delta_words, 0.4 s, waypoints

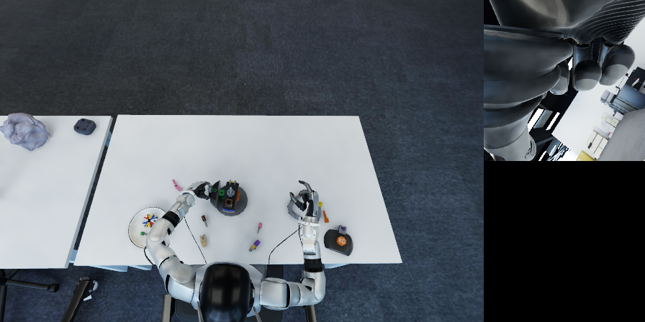R 218 847 341, -80 -19 57, 57 -54 62, 46, tips -38 66 132, -36 125 131, -32 75 77, -47 78 73, -57 81 60. L -130 1063 403, 69 71 -11, 2 13 99, 36, tips 12 72 133, 10 122 131, 14 81 76, 29 84 75, 42 84 66. Camera 1121, 2 88 48, 100 -2 0

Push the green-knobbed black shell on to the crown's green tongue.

R right 0 open 3t500501500i500500500 L right 7 down 6 near 1 tipaway 1 close 36t500500500i500500500
